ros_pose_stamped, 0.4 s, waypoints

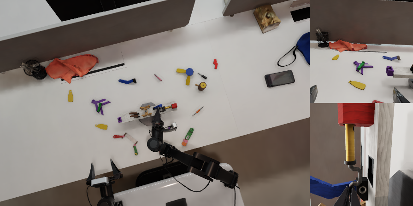R 425 -28 97, 95 -28 -12, -13 0 -99, 4. L 247 292 174, 100 -5 -2, -4 -100 5, 88. Camera 277 27 1353, 16 -4 -99, -26 -97 0
right_pose: {position: {x: 0.4247, y: -0.0281, z: 0.0968}, orientation: {x: -0.458, y: 0.592, z: -0.538, w: 0.387}}
right_gripper: {position: 0.0041}
left_pose: {position: {x: 0.2474, y: 0.2922, z: 0.1738}, orientation: {x: 0.715, y: 0.003, z: 0.698, w: 0.035}}
left_gripper: {position: 0.0878}

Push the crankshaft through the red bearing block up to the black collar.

right_pose: {position: {x: 0.4255, y: -0.0339, z: 0.0968}, orientation: {x: -0.457, y: 0.592, z: -0.538, w: 0.388}}
right_gripper: {position: 0.0000}
left_pose: {position: {x: 0.2474, y: 0.2923, z: 0.1739}, orientation: {x: 0.715, y: 0.003, z: 0.698, w: 0.035}}
